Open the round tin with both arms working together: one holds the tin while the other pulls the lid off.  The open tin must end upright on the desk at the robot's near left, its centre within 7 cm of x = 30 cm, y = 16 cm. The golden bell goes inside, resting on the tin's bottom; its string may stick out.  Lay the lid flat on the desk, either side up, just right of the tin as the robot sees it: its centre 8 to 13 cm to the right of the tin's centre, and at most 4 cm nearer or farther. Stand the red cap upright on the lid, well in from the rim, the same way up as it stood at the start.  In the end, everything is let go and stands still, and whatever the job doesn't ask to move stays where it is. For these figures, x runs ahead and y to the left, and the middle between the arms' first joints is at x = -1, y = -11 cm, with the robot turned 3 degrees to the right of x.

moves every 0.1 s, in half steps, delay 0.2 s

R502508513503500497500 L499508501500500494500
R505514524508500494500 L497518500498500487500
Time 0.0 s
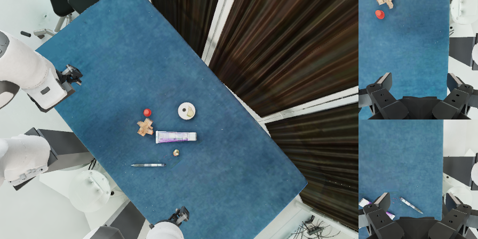C584 R494693194497600497423496437085e404605122 L417693292499600497421497438085e325605221

R511530548508500497500 L493536502491498483500
R509548568508500500500 L489556498483500480500
R507556573504500504500 L487562494479500478500
R508564580503500506500 L485568492476500479500
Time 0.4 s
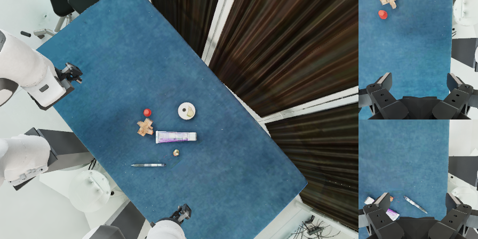C584 R496694198500600501423501436085e406604124 L417695293503600494422499437085e325605221

R511564586503500508500 L488572492475500477500
R515560591503500508500 L493574493475502477500
R515546576503502508500 L498562493479502481500
R515546579503502508500 L498564493479502481500
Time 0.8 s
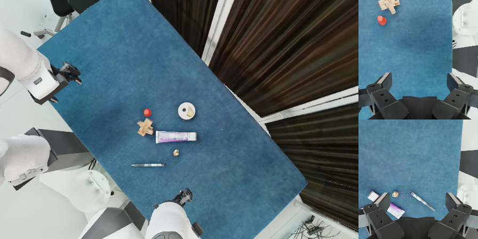C584 R497703209499600503424501435085e414601130 L414704294514598483423500436085e324605224

R517548583505502507500 L501564493478502480500
R517552591505502507500 L500570494475502477500
R512546576503502506500 L500562494479502481500
R514548577502502507500 L498564496479502484500
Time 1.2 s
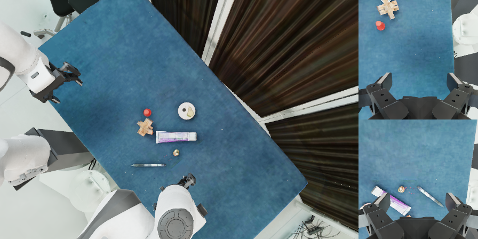C584 R500710220497600505424501435085e425598140 L412712294524593472424500435085e326603230

R515550581505502507500 L498566496479502481500
R519554590505502507500 L500572497476500479500
R515548576505502507500 L499562499481500483500
R515552579503502508500 L496566499481500485500
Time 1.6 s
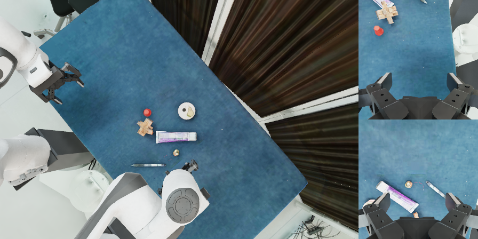C584 R502715229495600507424501435085e432598147 L411719294531588463424500435085e329602236

R515554581505502507500 L497568500479502484500
R517556591505500507500 L497572503479502481500
R514548577503500506500 L496562507484502485500
R514550580505500507500 L492564512482502487500
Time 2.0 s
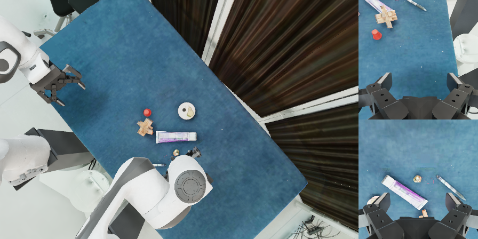C584 R505722240493599509424501434085e441599157 L410728293541579454425501434085e336600246

R517554583505502507500 L495564512481502485500
R519558590505502507500 L493570510478502483500
R515550576505500507500 L492562512481504488500
R517554580505500507500 L489566515482504490500
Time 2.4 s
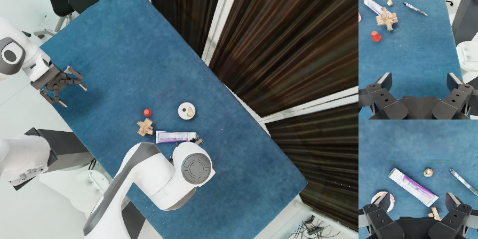C584 R507728250491599510425500434085e449603166 L409735293549569448426501432085e349599256

R518554584505500507500 L491568513481504488500
R519558592506500505500 L491572513479504484500
R515550579506500505500 L489564512484504488500
R515554581506500505500 L485564514484504488500
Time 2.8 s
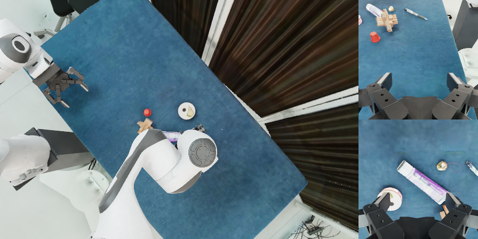C584 R509734260489599512425500434085e455607174 L408742294554561441426500433085e367603267

R517556583505500507500 L489560512484502488500
R517558588505500507500 L493556510484502485500
R515552579505500507500 L495548509487500488500
R514552572506500505500 L496542507489500488500
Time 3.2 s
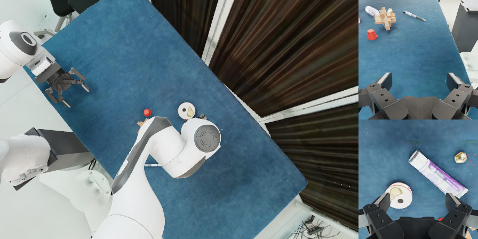C584 R512740270488598514425500433085e461613182 L406749295556553437426499433085e380610276

R512548562506500505500 L500536506491500489500
R510544555506500505500 L502528504491500489500
R508540548504500504500 L502524504492500490500
R506534541 L502522504494500492500
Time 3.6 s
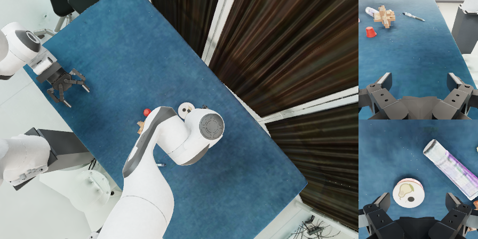C584 R513745277486598515425500434085e465618187 L405752295558549435426498433085e386616282

R505530537 L504520504497500492500
R503524530 L504516504497500492500
R501524525504500504500 L506514503497498492500
R501524520 L504514501495498493500
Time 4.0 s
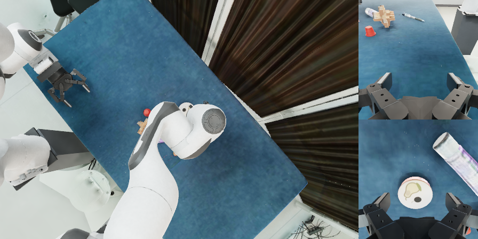C584 R514748281485598516425499433085e467622190 L404754296558547433425498434085e388619285

R500528518 L504516501495498493500
R501528517 L503516503495498490500
R499524516 L504516501497498492500
R499520516 L503514503498498493500
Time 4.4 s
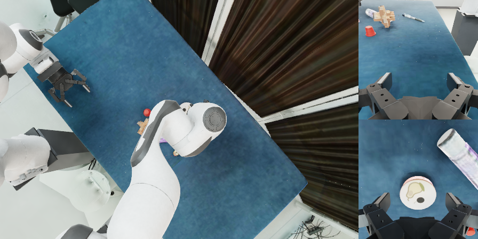C584 R514750282485598516425499434085e468623191 L404755296559545433425498434085e388621287

R499514513 L504512501497498494500
R499512513 L507508501497498494500
R498510511 L507506501500498494500
R498510511 L507506501
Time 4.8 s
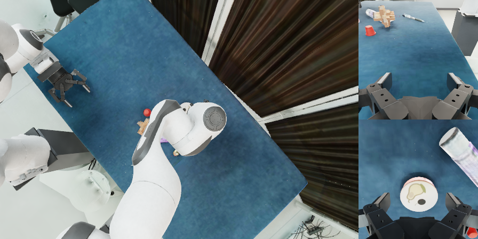C584 R514751282485598516425499434085e469625192 L404756296559544433425498433085e389622288

R499510510 L504506501
R500508506 L501506499
R500504503 L500504500
hold
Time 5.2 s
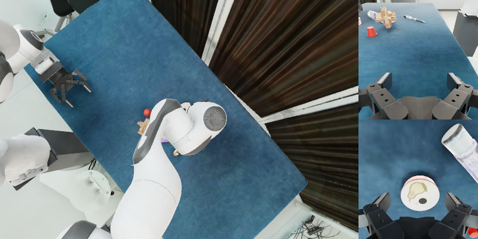C584 R514753284484597517425499433085e469625192 L405756296561543433426500433085e389623289

hold
hold
hold
hold
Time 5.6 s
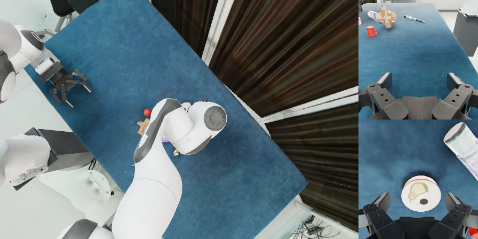C584 R514753284484597517425500433085e470626193 L405757296561543433426500433085e389624289

hold
R494508500
R490518502
R485528505
R482538505
R483536504
R486528504
R490518502
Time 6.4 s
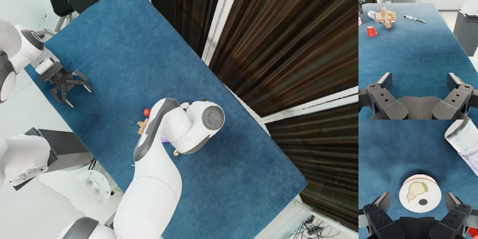C584 R512757285483597518426499433085e470627194 L405757296561543433426500433085e389624289

R494508500
R497504500
hold
hold
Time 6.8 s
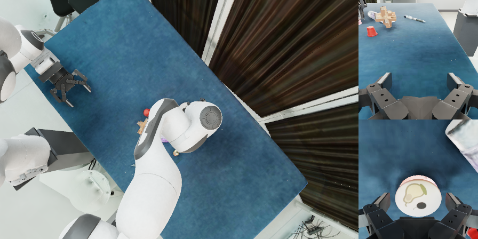C584 R512758285483597518426499433085e471628194 L405757296561543433426500433085e389623289

hold
R497502500499502499460
R499502499499502499460
R500502497499502499460
R501502496499502499460
R501504496499502499460
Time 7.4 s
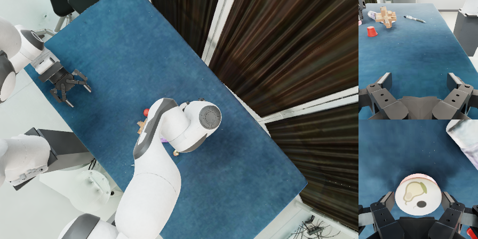C584 R511758286483597518426500433068e470628195 L405757296561543433426500433085e389623289

R501504496499502499460
R500504494500502500460
R500504494
R500504494
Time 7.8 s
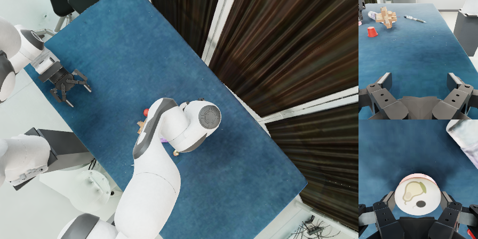C584 R511758286484597518425500433068e470628195 L405757296561543433426500433085e389623289

R500504494
R500504494
R500490494
R500478494
R488448495
R480420495
R452408497
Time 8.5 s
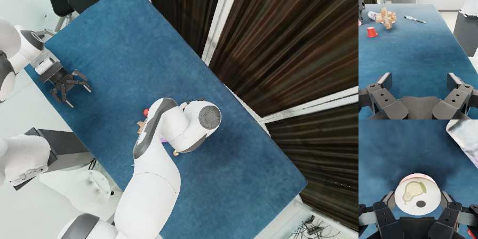C584 R511758286484597518425500434068e469627194 L405756296561543433426500433085e389623289

R426408495
R413418492
R403428488494498503490
R402436487494498503490
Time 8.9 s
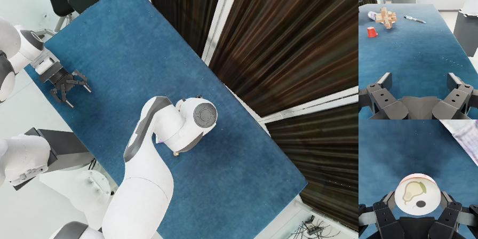C584 R504747288485597519425502434068e464621192 L405756296561543433426500433085e389623289

R400438485
R428450484
R428450484
R427448485
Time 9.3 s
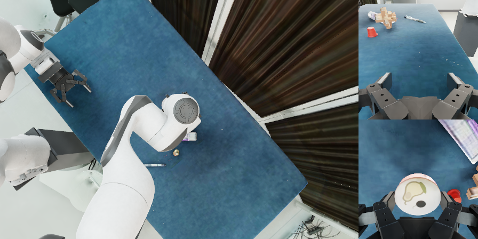C584 R491741289485597519425501434068e457616189 L405756296561543433426500433085e389623289

R431452487
R424454488
R422456488
R430464488
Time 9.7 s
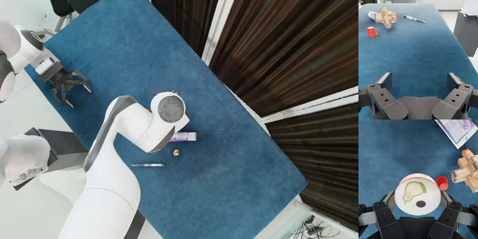C584 R481737289484597518425500434068e453613186 L405757296561543433426500433085e389623289

R441470487
R440478489
R433482491
R419488494
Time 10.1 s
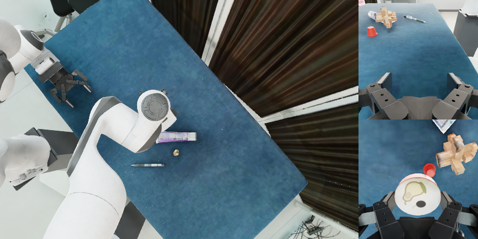C584 R473735289483597518425499434068e449611185 L405757296561543433426500433085e389623289

R406490496
R402492498
R402494498
R405494498
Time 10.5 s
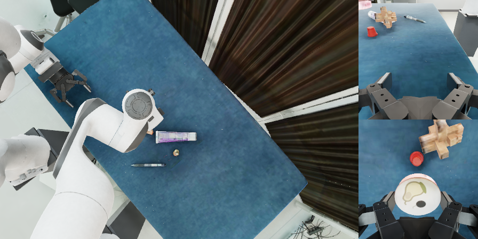C584 R460736290483597517425498434068e446610185 L405757296561543433426500433085e389623289

R406494496
R437490495
R437490495
R433490496
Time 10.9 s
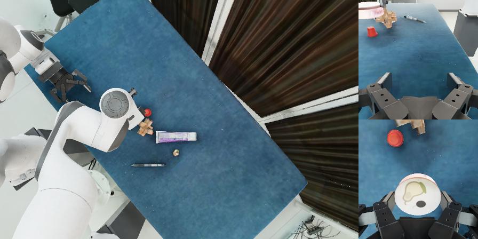C584 R445737291482597517425498434068e442610186 L405757296561543433426500433085e389623289

R421492498
R436490496
R432492498
R428496499
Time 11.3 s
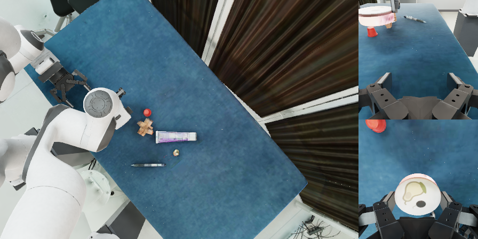C584 R434738291482597517425498434068e439610186 L405757296561543433426500433085e389623289

R418498501
R436496502
R434502505
R431508508
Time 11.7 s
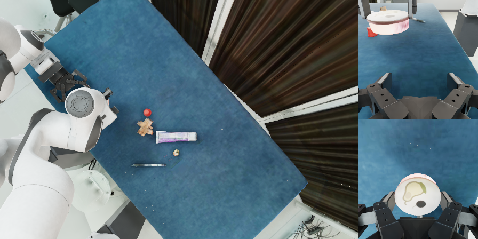C584 R422739291483597517425498434068e436610187 L405757296561543433426500433085e389623289

R426514511
R429526516
R440534521
R457534526
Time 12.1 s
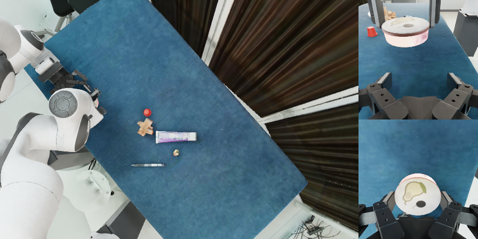C584 R412741291483597517425499434068e433611189 L405757296561543433426500433085e389623289

R473528527
R484524529
R490520529
R493516529
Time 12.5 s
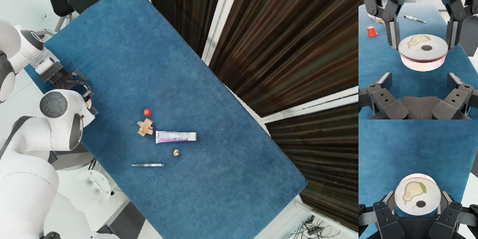C584 R406746292483597517425498434068e432614193 L405757296561543433426500433085e389623289

R491514527
R493514526
R493508523
R493508523
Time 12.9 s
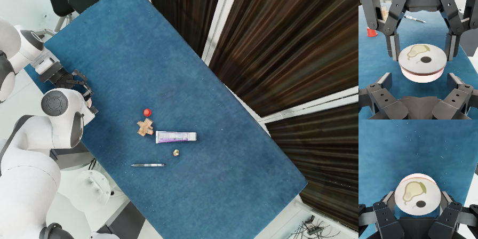C584 R405750293483597517425498434068e431616196 L405757296561543433426500433085e389623289

R493508523
R494504522
R495502520
R498498517
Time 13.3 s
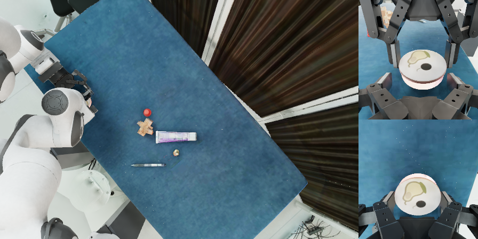C584 R404752294483597517425498434068e431617198 L405757296561543433426500433085e389623289

R500496518
R500494518
R498494517
R498494514
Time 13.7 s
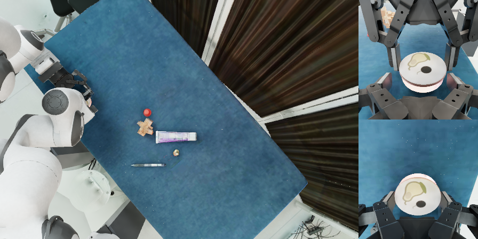C584 R404752295483597517425499434068e431618198 L405757296561543433426500433085e389623289

R499498507
hold
hold
R501500496
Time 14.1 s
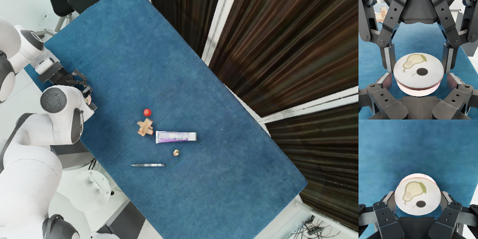C584 R404751297484597518425500434068e431618199 L405757296561543433426500433085e389623289

R501498496
hold
hold
hold
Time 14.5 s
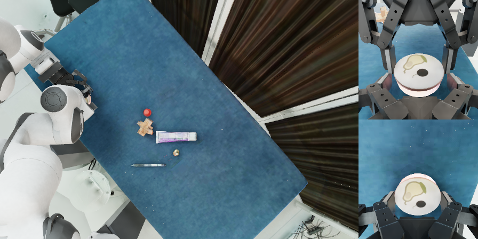C584 R404752297484597517425499434068e431618199 L405757296561543433426500433085e389623289

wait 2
L501500499
L504502498
L504502498
L504502498
L504502498
L504502498
L504502498499500499460
L503502500499500499460
L503502500499500499460
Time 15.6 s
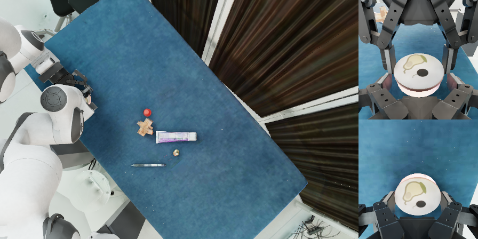C584 R404751297484597517425499434068e431618199 L405757296560543433426500433077e389623289

L503502500499500499460
L501502499499500499460
L501502499499500499460
L500502500499500499460
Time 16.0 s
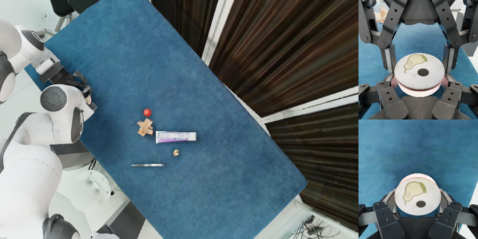C584 R404751296484597517425499433068e431618199 L405757296560543433426500433066e389623289

L500502500
hold
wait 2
R499496501
R499492501
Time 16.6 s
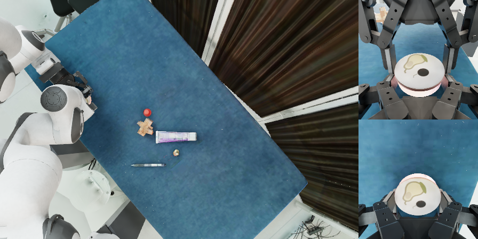C584 R404752296484597517425499434068e431618199 L405757295560543433426500433066e389623289

R499482501
R499472501
R499462501
R497456503 L499506501
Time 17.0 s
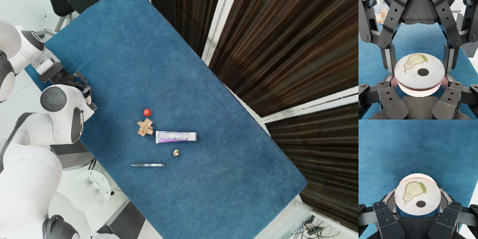C584 R404751296484597517425499434068e431618198 L405756295561542433426500433066e389623289

R496452502 L496508502
R494450503 L494512503503502506490
R493452505 L492516506505502507490
R492450506 L490518508506502508490
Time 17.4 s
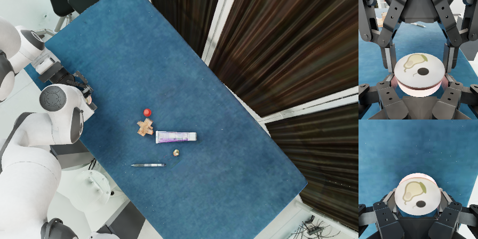C584 R405749296485598516425499434067e431616197 L406754295562539432426500433066e389623290

R490446508 L490520508506502508490
R489444506 L489518506506502508490
R491464498 L496510504
R494488492 L499504504
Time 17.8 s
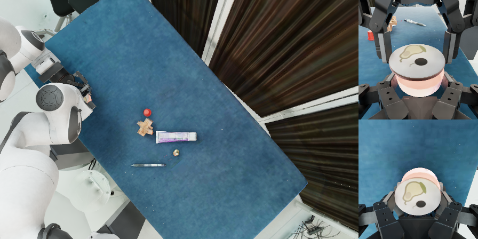C584 R405742298485597519425501433067e431615195 L405756295561541432426499433066e389624290

R495504488
R495512488 L503498500
R495512488 L503496500
R495510490 L501496499
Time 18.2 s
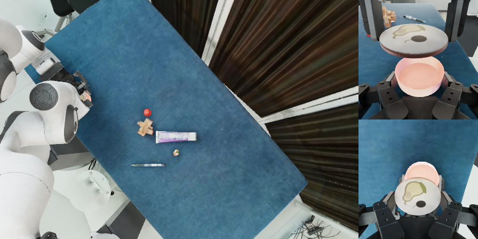C584 R405740297485597519426501433067e431613192 L405757295560543432425499433066e390624290

R496506496 L500496500
R497504500 L499496501
R497504503 L499496501
R499502504 L499496501
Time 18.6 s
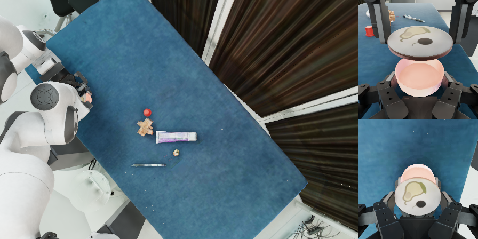C584 R404741296484597517425500434067e431613192 L405757295560543432425499434066e390624289

R499502504 L499496501
R500502503 L499496501
R499502504 L500496500
R499500504 L500496500
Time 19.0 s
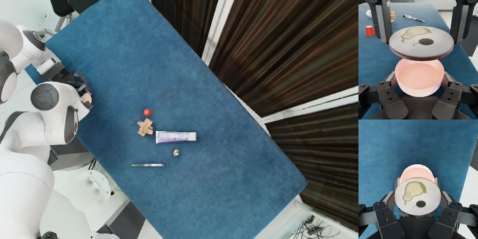C584 R404741296484597517425499434067e431613192 L405757296560543432425499433066e390624289

R499500504 L501496499
R500500506 L501496499
R500500506 L501496499
R500500506
R500500503
L498500496
L498500496
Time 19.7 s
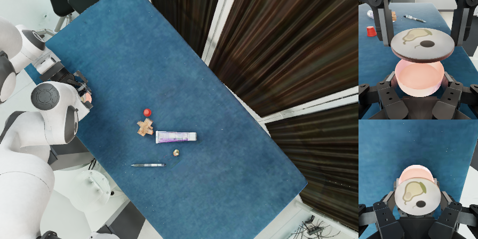C584 R404741296484597517425499434067e431613193 L405757296560543433426499433066e390623289

L498500496
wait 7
R508504494
R516508485
R535518464
R549526442
